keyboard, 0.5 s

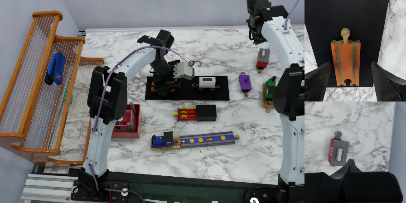R 353 721 661, 43 73 54, 88 -48 -5, 0. L -44 838 555, 33 94 -4, -7 -1 -100, 70. Camera 865, -10 86 50, 99 12 0

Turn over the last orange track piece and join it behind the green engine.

L> f3
